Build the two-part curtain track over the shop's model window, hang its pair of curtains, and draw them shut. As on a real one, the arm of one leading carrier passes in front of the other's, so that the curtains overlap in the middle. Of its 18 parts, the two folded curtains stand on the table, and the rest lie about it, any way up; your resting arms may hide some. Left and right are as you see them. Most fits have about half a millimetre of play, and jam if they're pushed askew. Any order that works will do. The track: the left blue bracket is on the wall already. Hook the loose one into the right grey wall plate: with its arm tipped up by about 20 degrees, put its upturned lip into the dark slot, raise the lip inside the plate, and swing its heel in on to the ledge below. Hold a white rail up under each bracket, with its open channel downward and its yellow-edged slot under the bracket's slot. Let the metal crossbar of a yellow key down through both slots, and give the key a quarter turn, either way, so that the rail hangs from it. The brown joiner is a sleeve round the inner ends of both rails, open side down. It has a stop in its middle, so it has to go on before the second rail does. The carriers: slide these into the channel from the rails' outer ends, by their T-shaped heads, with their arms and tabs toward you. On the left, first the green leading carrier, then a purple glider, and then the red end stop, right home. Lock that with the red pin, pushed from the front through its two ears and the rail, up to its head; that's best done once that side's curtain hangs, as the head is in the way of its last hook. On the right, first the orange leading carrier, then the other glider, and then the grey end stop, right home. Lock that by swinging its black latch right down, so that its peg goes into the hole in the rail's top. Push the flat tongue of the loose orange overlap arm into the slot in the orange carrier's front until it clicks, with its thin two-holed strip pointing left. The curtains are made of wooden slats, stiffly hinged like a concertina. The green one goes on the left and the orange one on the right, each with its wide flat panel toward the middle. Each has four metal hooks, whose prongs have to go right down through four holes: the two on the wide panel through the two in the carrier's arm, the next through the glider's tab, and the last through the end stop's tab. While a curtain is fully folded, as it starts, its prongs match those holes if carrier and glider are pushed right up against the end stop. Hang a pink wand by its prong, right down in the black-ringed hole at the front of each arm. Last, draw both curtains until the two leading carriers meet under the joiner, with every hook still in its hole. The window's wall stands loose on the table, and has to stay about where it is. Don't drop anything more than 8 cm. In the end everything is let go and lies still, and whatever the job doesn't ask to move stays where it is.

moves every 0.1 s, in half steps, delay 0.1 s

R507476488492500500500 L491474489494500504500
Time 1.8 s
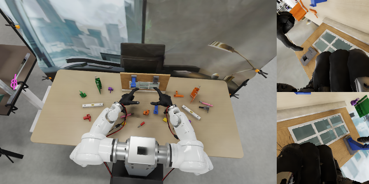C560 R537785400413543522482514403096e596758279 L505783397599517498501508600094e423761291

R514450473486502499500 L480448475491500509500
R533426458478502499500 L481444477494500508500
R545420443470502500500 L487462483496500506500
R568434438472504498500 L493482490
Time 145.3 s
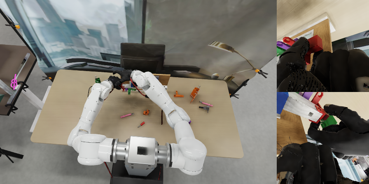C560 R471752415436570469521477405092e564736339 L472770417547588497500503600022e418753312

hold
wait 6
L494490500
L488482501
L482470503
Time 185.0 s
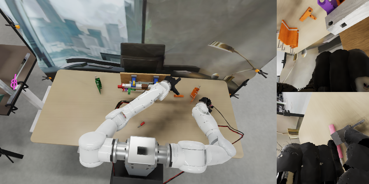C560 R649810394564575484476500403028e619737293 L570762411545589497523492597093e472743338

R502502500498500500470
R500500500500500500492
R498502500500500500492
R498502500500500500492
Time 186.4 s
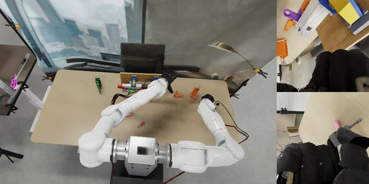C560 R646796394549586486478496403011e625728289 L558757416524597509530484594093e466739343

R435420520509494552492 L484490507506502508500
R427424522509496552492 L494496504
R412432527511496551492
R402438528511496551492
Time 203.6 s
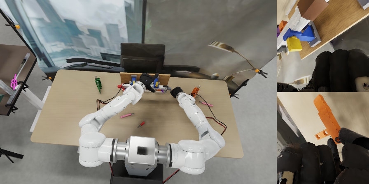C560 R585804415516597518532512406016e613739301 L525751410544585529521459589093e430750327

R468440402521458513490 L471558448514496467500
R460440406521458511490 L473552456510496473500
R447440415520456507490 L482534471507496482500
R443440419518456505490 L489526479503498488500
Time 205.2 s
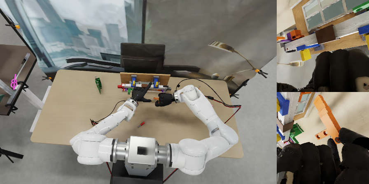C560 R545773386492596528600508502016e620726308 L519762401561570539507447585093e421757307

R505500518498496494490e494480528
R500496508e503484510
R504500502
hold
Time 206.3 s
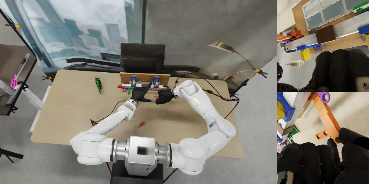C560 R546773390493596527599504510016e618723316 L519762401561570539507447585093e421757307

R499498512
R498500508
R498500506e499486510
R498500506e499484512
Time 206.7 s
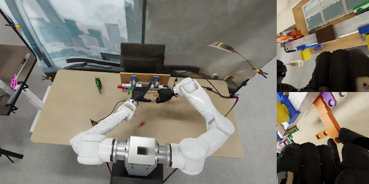C560 R545773392493596527599504513016e616721319 L519762401561570539507447585093e421757307

R502502508
R503502510
R498500508
R498500506
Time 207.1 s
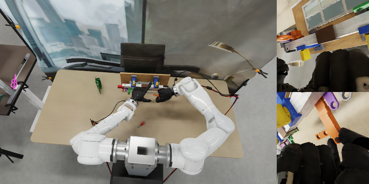C560 R546773394493596527599503513016e616720320 L519762401561570539507447585093e421757307

hold
hold
hold
R498500502
R498500506
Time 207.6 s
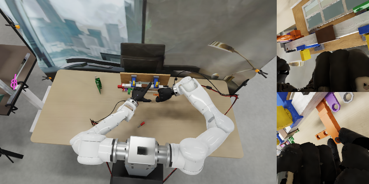C560 R546773394493596527599503513016e615720321 L519762401561570539507447585093e421757307

R498500508
R501500510
R501500510
R501498510
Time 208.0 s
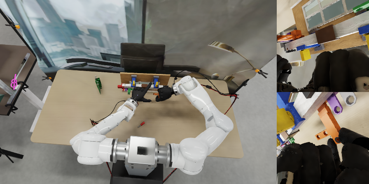C560 R546773396493596527599504514016e615719322 L519762401561570539507447585093e421757307

R503500512e497484510
R503500514e497484512
R507500516
R505498510
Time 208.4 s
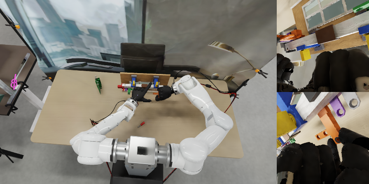C560 R546773397493596527599504514016e614718324 L519762401561570539507447585093e421757307

R498498506
R500498508
R500500508
R503500510
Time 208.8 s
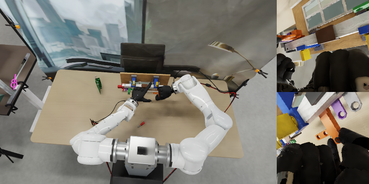C560 R545773398493596526599504514016e613717324 L519762401561570539507447585093e421757307

R505498510
R505498510e500488506
R504498508e500488504
R506498508
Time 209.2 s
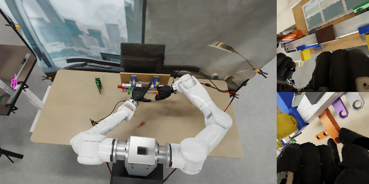C560 R545774398492596526599504514016e613717325 L519762401561570539507447585093e421757307

R506498508
R504498508
R504498508
R504498508
R506498508506502496490
R508498506511504491490
R508498506510504493490
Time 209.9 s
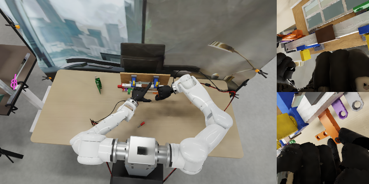C560 R545774398494596528599502514016e614716325 L519762401561570539507447585093e421757307

R506496506
R504496506
R504496506
R502496506
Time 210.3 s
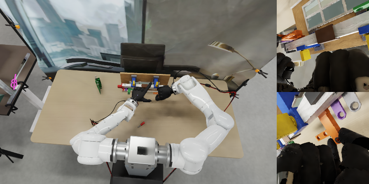C560 R546774398496595530599500513016e615716324 L519762401561570539507447585093e421757307

R502496506
R502496504
R502496504
R502496506
R502498506
R502498504
R502498504
R502498504
R504498504
R508498504
R506498504
R504498504
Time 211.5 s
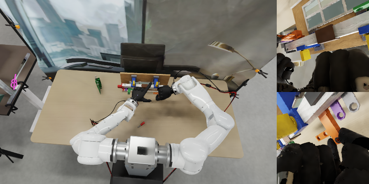C560 R546774398496595530599500513016e615716323 L519762401561570539507447585093e421757307

R502498504
R502498504
R502498504
R502498504
R502498504
R502498504
R502498504500500498515
R502498504500500498515
R502498504502500500511
hold
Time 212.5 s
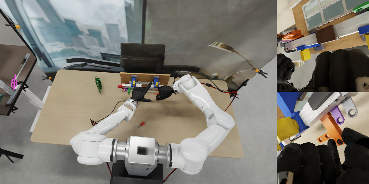C560 R547773399497595531599499513023e615715324 L519762401561570539507447585093e421757306

hold
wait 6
R500492494 L479514485504508506500
R499484488498500500500 L458530472509514513500
R499472488 L430552462513518521500
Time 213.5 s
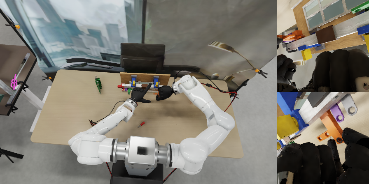C560 R547773398497595530599499513023e615715323 L517763399560570538511445583093e418755305

R499464490 L415558455516522525500
R500470496 L401566458516520527493
R500478498 L399562462516520527493
R500488500 L394562470516518529488
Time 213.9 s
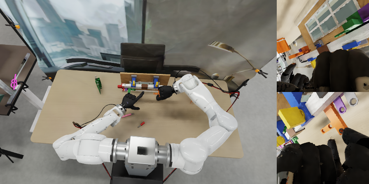C560 R547767395497595530599499513023e617714322 L500774391554575539533439572089e402744298

R500494502 L390558479518518529491
Re502486502 L389558487518516531488
Re502484502 L387558491518514531491
R504498502 L386554499520514531487
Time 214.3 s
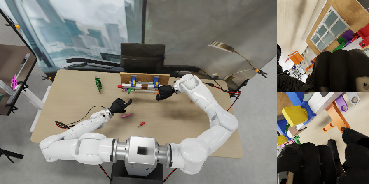C560 R547766395497595530599499513023e618712322 L479785386544579543554438557070e392732295

L384552505520512533491
L383550515520510535487
L385546523522510537491
L388542537524510539485
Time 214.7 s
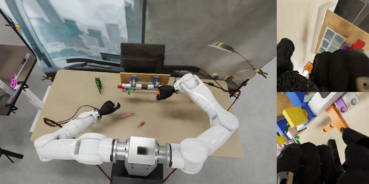C560 R547766396497595530599499513023e618712322 L457795387530580552573445542051e389726295

L391540545523508541490
L399536560525506543485
L408532570525506545489
Re502486502 L427524585525506545495
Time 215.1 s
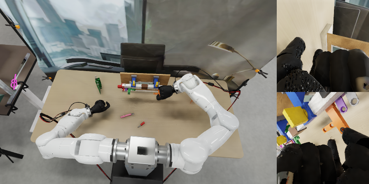C560 R547766396497595530599499513023e618711322 L436803397510576564590465527028e390727299

Re502484504 L440518594523504545500
L462510595521502541500
L477506590518500537500
L492502567511500523500
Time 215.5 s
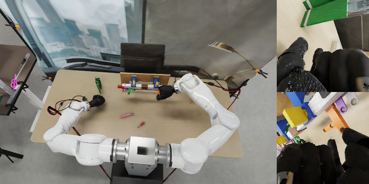C560 R547766396497595530599499513023e618710322 L426808414490565575598492520025e395732308

L499500546505500514500
L497500524502498506500
L501498510
hold
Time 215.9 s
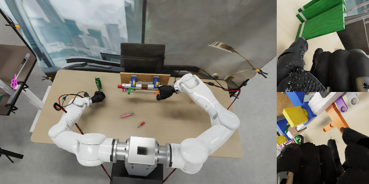C560 R547766396497595530599499513023e618709322 L425808422484561578598500520025e399735313

hold
hold
L497512512500500500495
L493520522500502500495
L494520526
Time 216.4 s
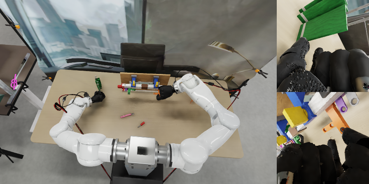C560 R547766396497595530599499513023e618709322 L425809423485561578598499520020e401736315

L491514525
L495512518
L497506510
L496506508
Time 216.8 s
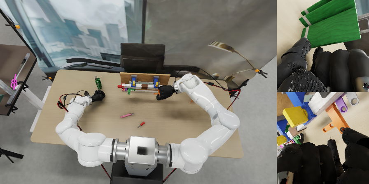C560 R547766396497595530599499513023e618709322 L424813428485561578598499520019e406738320

L497506510
L499506510
L497506510
L497506510
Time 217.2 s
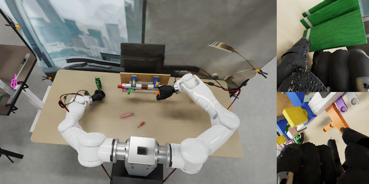C560 R547766396497595530599499513023e618709322 L424814429485561578598499520019e408739322

L497504510
L498502506500500502483
L500500502498500502483
hold
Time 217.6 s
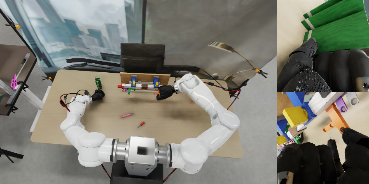C560 R547766396497595530599499513023e618709322 L423815430484561578598500520003e410739325

hold
hold
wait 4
L500474500
L500448500
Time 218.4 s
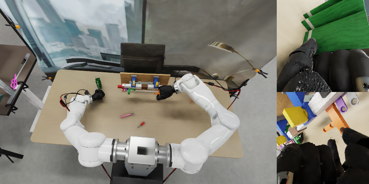C560 R547766396497595530599499513024e618709322 L423814430484561577598501520003e409739324

L517446483500492498500
L536458462496486496500
R476492495506506500500 L568478434492480494500
R453484489512510501500 L583486423492474494500
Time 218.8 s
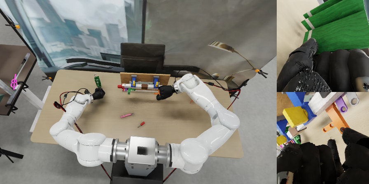C560 R546766396498595531599499511024e618710322 L426805426477563574596500530003e399734314

R426474474516512501500 L603496412490474495500
R418472473518518499500 L605496413492472496500
R412470469518518499510e498510498 L607494417494470496500
R414474471516516499510e491510511 L609496419494470496500
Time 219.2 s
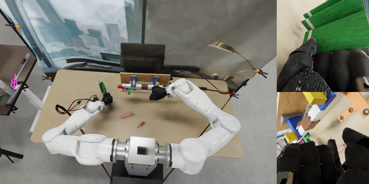C560 R531760393504590544600497495028e618713320 L445803409459567562584501554003e396734304

R416478475514516495514 L614496427496468498500
R416480477512518495511 L618498431496466498500
R417480481512518493516 L622498438498462498500
R415484483510518493512 L623498444500458500500
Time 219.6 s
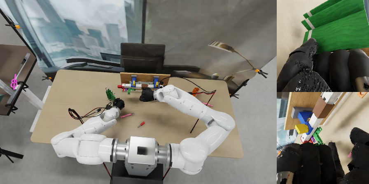C560 R518757390515585550598494481044e614717324 L463802397445568549569503572003e405745302

R411486489507518492518e424512567 L624498462500454500500
R411492493507520488514e406504574 L619498479502452500500
R408500508509524475523 L603494510504450502500e686554525
R401510514506524470518 L588496531504448502500e686522535
